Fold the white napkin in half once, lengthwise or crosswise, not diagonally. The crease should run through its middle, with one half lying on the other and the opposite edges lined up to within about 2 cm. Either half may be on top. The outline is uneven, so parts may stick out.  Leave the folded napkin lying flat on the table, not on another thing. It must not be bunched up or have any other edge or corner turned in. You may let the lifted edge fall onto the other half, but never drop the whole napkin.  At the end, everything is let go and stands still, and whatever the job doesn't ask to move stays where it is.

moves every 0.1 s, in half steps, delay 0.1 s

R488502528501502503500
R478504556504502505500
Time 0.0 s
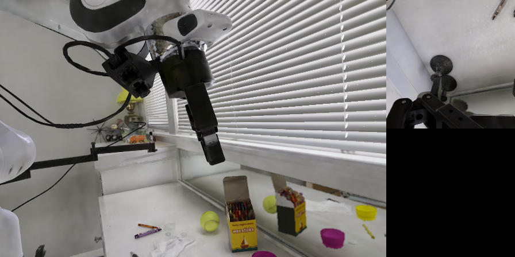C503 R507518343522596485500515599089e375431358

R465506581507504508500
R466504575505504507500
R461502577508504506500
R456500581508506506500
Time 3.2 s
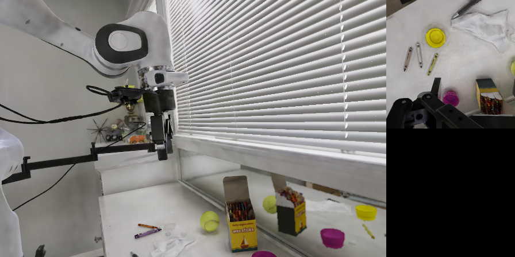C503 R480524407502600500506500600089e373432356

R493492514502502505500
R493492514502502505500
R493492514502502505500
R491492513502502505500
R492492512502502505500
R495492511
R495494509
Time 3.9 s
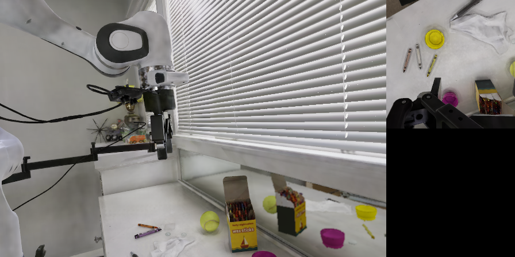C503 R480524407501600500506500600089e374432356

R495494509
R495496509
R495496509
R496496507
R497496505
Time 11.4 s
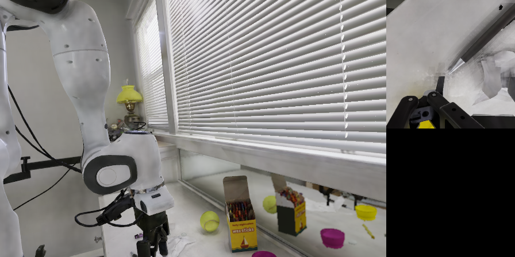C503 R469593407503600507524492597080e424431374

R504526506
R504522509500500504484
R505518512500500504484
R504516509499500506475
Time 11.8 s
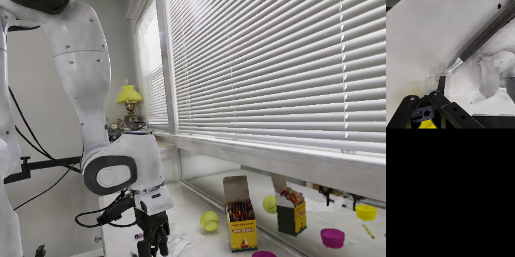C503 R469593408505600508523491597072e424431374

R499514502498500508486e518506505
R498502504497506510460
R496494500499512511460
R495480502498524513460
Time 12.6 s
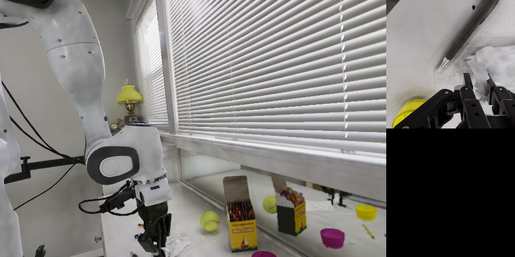C503 R469588411503600507538492592020e418429372

R504444527486514506480
R506458514487506504481
R510474503492504503490
R510488494494502504490
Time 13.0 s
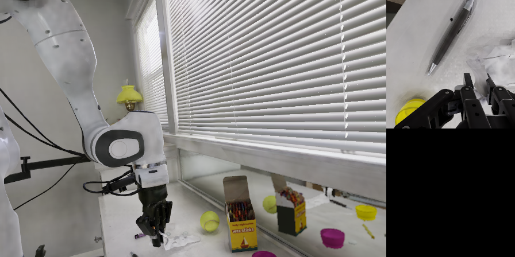C503 R468581416501600503546496589020e410428370

R508496488494500504490
R508498488494500504490
R508498488494500504490
R508498488494500504490
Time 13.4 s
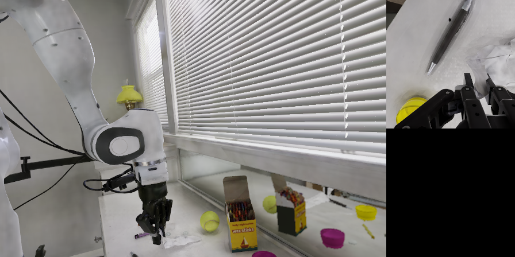C503 R468580416501600503547497588019e409427370

R508498488494500504490
R509498491494498504490
R509498491495498502490
R509498491
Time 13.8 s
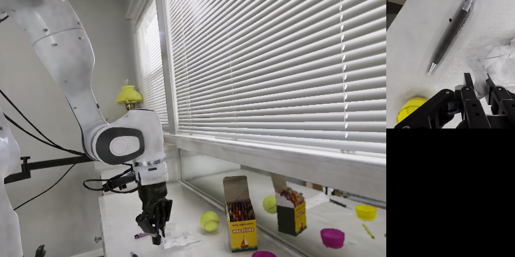C503 R468580416501600503547497588019e409427370

R509498491
R509498491
R509498491
R509498491
R507498495
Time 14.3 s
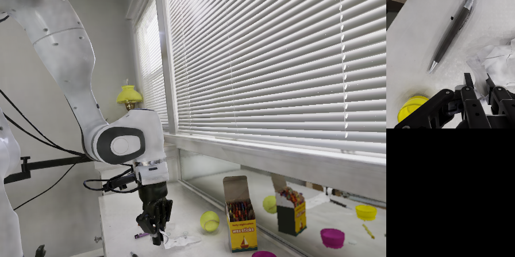C503 R469580416501600501546498589019e409427370

R505498498
hold
hold
hold
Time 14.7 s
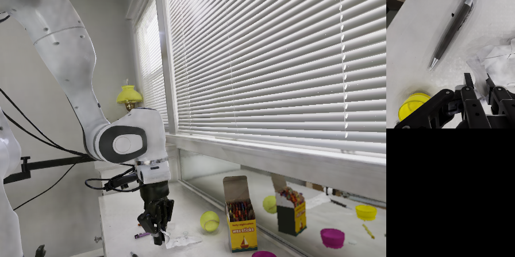C503 R470580415501600501546499589019e409427370

hold
hold
hold
hold
hold
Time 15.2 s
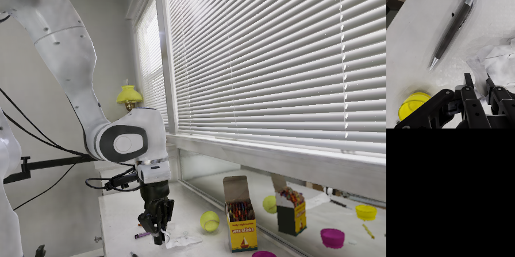C503 R470580415501600500546499589019e409427370

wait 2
R501492507495500504490
R503482515490500506490
R511476531483500507490
R517474545478502507490
R522490554478502507490
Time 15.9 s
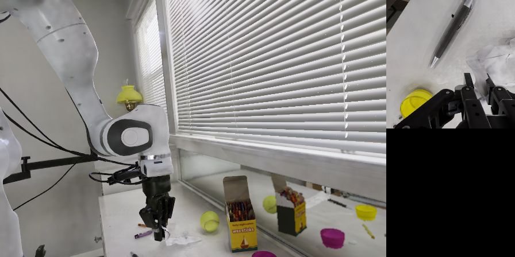C503 R470577417498600494546506589019e410428370

R523508561479502510490
R520532562481502511490
R518548561482502513490
R515554555486502513490
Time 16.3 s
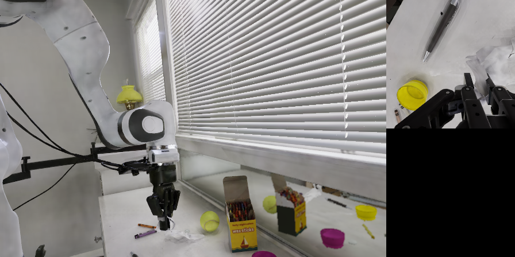C503 R473575423497598482546518587019e416429373

R508556549489500512490
R502548539492500512490
R497540532495500511490
R498530530496500507520
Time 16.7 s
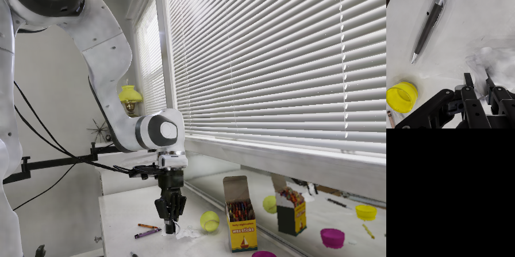C503 R476580428493597475546525585019e428433378

R501522530498498504520
R503516533501498503538
R504514536504498502529
R507510539506498501520
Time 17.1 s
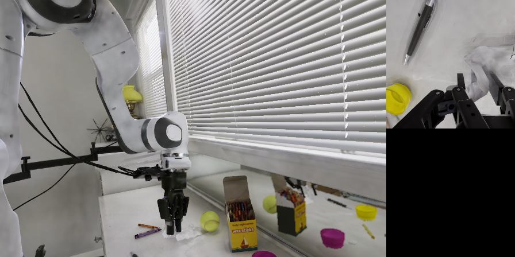C503 R477582431492596475546526585041e432435379

R510510546509498500510
R514510552517498497500
R515512557522498496500
R509514548520498497500
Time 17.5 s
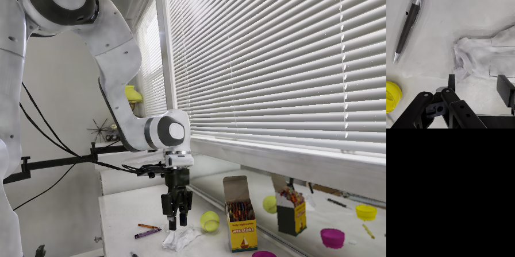C503 R481580436494598479547522586056e433435380

R505516543519498498494
R505518539519498498494
R506518537521498499500
R502518530518498500500
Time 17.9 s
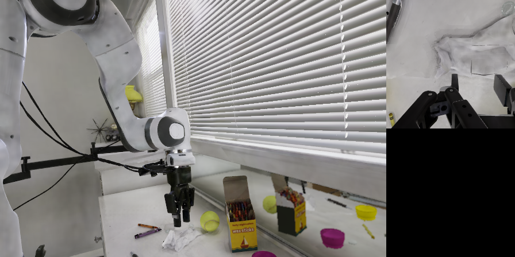C503 R483580441498599485547514587050e433436380

R500520527517498502495
R499522524517498502495
R496524525517498502500
R496524525517498502500
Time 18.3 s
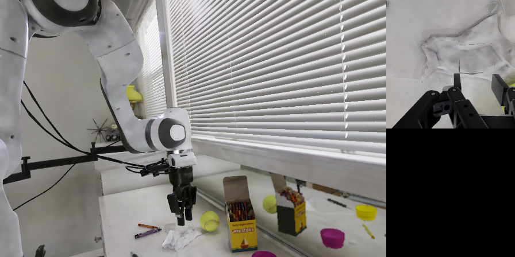C503 R485581444500600491548508587045e434436380

R493522519514496503500
R491520513510496503500
R489518508509496505500
R489516508507498504500
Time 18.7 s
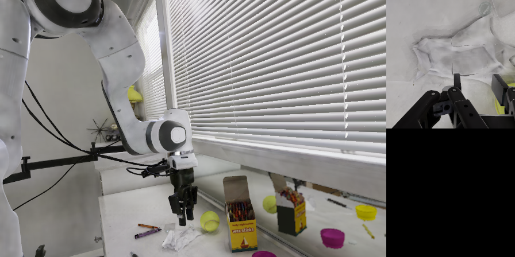C503 R486582446500600494548505588045e435437380

R489516508507498504500
R489516508507498504500
R489516508507498504500
R489516508507498504500
R488514505507498504500
R489510503
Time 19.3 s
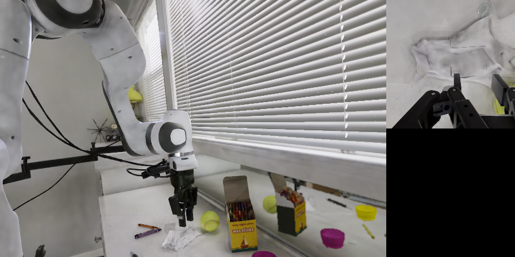C503 R486583446500600496548504588045e436437380

R492504503
R494500504
R495498504
R496498503
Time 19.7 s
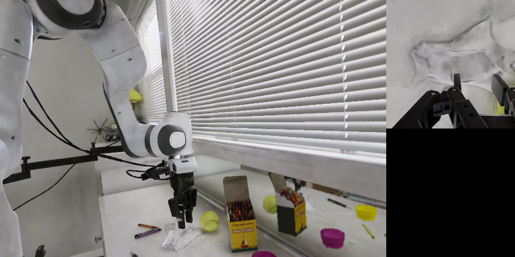C503 R485584446499600497547503588045e437437380

hold
hold
hold
R493470492501506498500
R489442483504512497500
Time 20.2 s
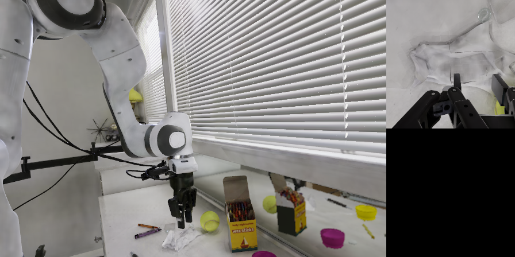C503 R485584447498600498547503588045e436437380

R475430460504514497500
R468430441503514495500
R463440427501512494500
R472458436498508495500
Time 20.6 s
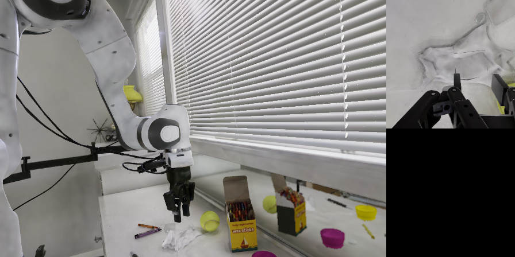C503 R482577444498600501553500585045e428433378

R476472442498506495505
R480484451497504496505
R482490457
R484494460499504497500
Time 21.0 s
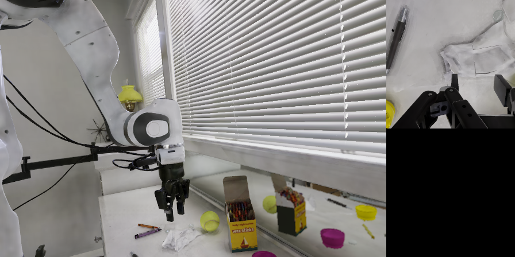C503 R478574437499600501556500583050e419430375

R488492467
R489492469
R492492471
R492492471497502496500
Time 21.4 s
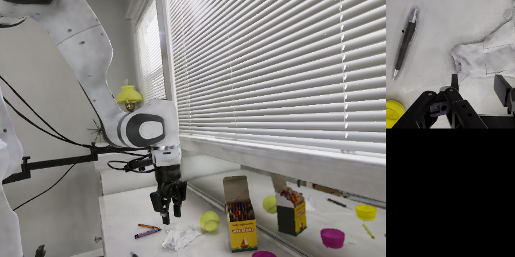C503 R476574433499600501557499582050e416429373

R494492472
R496492478
R499492484
R502492487
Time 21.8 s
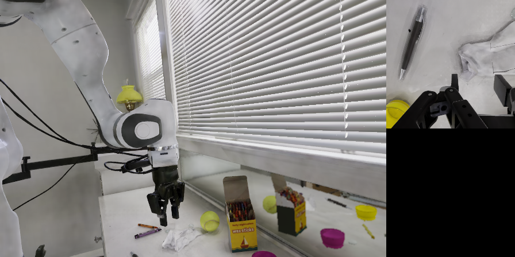C503 R475574431499600501558500581050e413428373

R503492490
R502494492
R502494492
R502494492
R502494492
R502494492
R501494494
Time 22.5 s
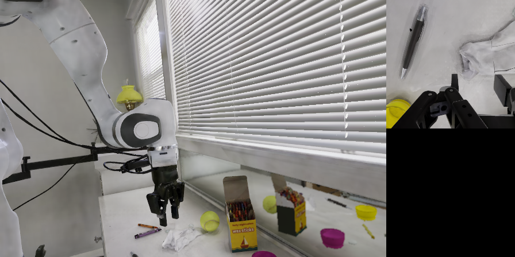C503 R475573430500600501558499581050e413428372

R500494496
R499496497
hold
hold
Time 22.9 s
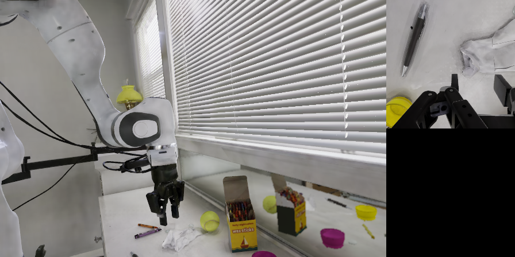C503 R475573430501600501558499581050e411428372

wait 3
R500526500498502504500
R500552500496502503500
R499574502494500504500
R502588505494502504500
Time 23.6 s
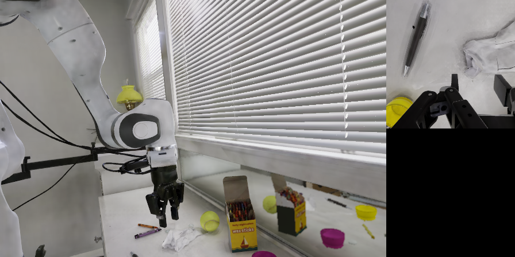C503 R475575429501600499558500582050e413428373

R503580511497502505494
R506566514500502504494
R512546515501502503460
R504538509498504504460
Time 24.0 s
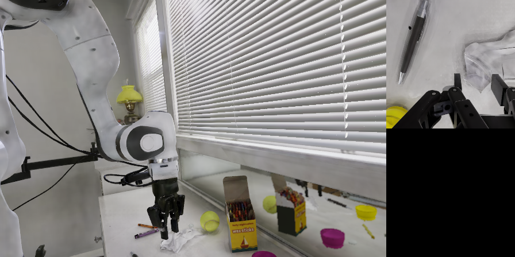C503 R474583428500600497557502582042e422431375

R507526513500504500460
R511518514500502500470
R511510513501502498480
R511508510501502498487
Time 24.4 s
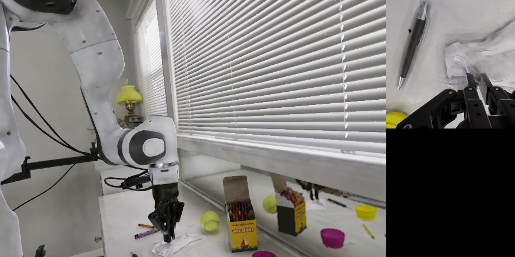C503 R474585428498600497558503582014e425432375

R508500502504500497487
R507494495507500495487
R507490470506498496490
R503488445504494497490
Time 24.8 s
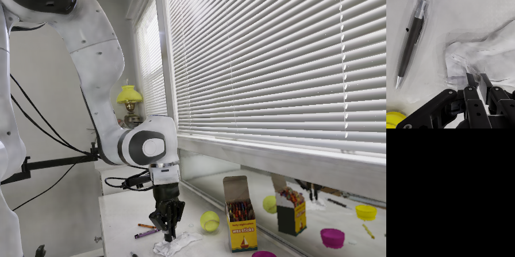C503 R474585428499600499558502582014e425431375

R505488428502492496490
R507488425502492496490
R505492433502494496490
R504494444502494496490
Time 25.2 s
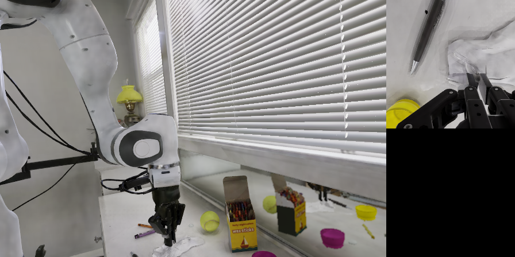C503 R475584419498600500555501583013e421430373

R504496453500494496490
R502496461500496496490
R503498468
R504498475
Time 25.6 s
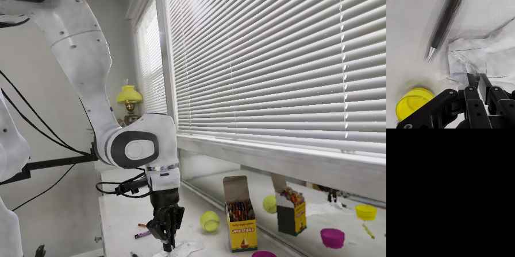C503 R475584412499600500553501584012e417429371

R502498479501496498490
R501498480
R501498480
R501498480
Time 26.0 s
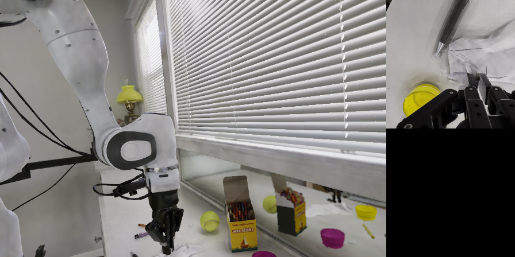C503 R475584408499600500552501585012e416428371

R503498486
R503498490
R505498496
R504498497
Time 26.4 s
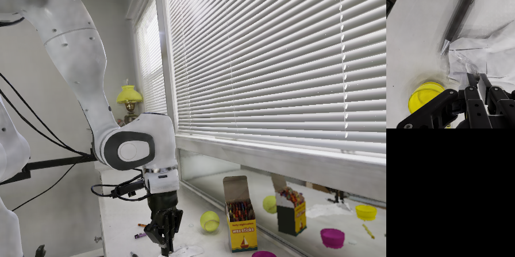C503 R475584407499600500552501585012e415428370

R505498498
R505500498
R505500498
R505500498
R505500498
R505500498
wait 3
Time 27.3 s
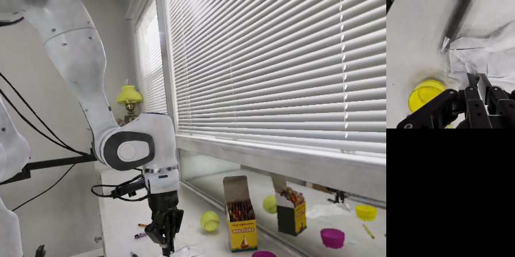C503 R475583406500600500552500585012e415428370

R498500504
R496500503
R496500503
R498500504
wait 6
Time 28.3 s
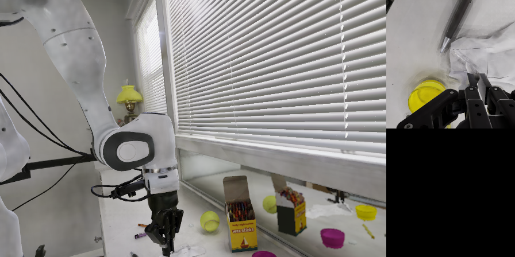C503 R475583406500600500552500585011e415428370

hold
hold
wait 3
R501490503497500501490
R502478505495500502490
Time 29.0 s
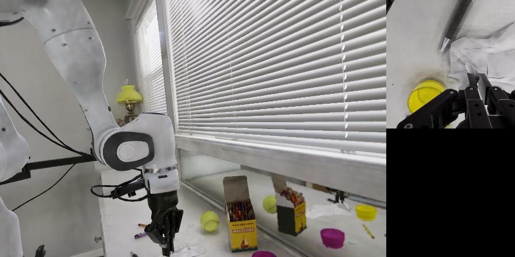C503 R475583406500600500552500586011e414428370

R507464513491500504490
R511450522487500507490
R518446531485502508490
R520450540482502509490
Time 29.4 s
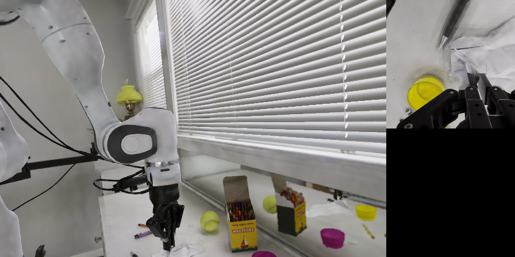C503 R476579408499600497551503586011e412428370

R523462548482502509490
R524472553483502511490
R525488556485502512490
R528502559484502514490
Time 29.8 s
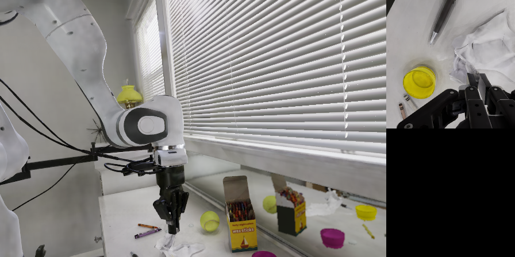C503 R480572414497599489551511586011e411428370

R519512546489504512490
R517522545489504512490
R516526540489504512490
R516526540490502511490
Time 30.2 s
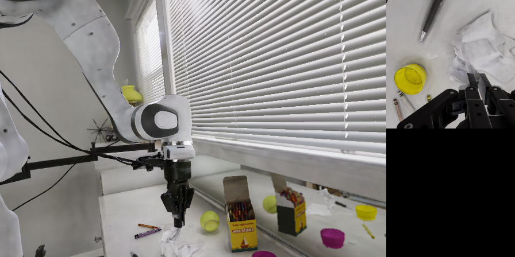C503 R483572420494599484550517585011e419429372

R511522535493502510490
R510522530493502510490
R508522524493502510490
R505522521493504510490
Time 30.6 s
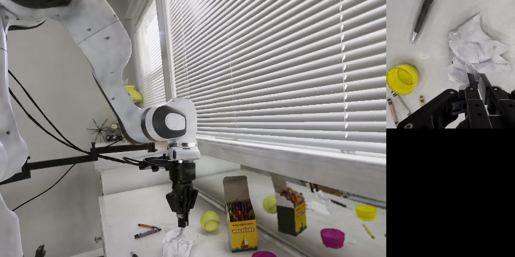C503 R485574423492598482550520584011e425431374

R503522520494504508490
R503524517494502508490
R503526517494502508490
R503522513494502508490
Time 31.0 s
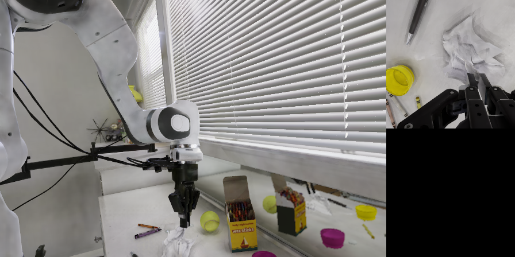C503 R486575426491598480550522584011e429433375

R502518510495502506490
R501514507495502506490
R502510505495502504490
R502506505495502504490
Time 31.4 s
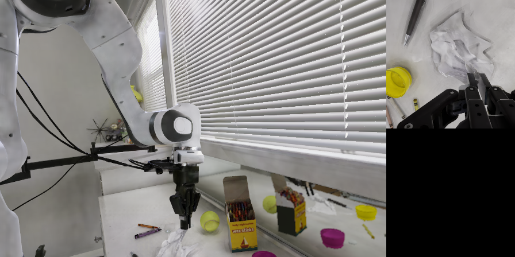C503 R486577426490597479550523584011e431434376

R500506504495502504490
R501506503495502504490
R501506503495502504490
R501506503495504504490
